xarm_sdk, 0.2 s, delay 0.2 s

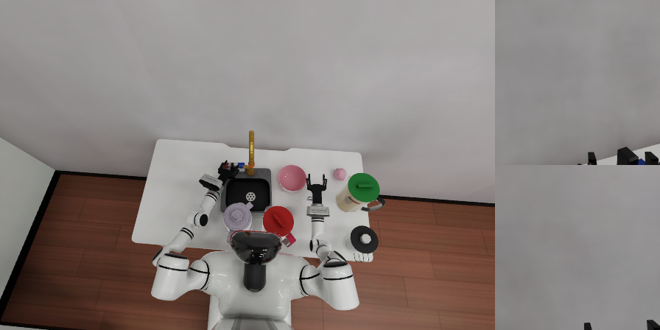R 475 -296 153, 100 -2 8, -3 -100 9, 62. L 513 126 165, 90 -35 -26, -36 -93 0, 57. Camera -23 16 1345, 42 2 -91, 5 -100 0
right.set_servo_cartesian([475.1, -295.7, 153.2, 50.1, -83.1, 128.5])
right.set_gripper_position(850)
left.set_servo_cartesian([513.0, 126.3, 165.4, -179.1, -74.9, -21.9])
left.set_gripper_position(780)

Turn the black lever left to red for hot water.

left.set_servo_cartesian([517.5, 142.5, 165.8, -190.3, -76.3, -11.2])
left.set_gripper_position(766)
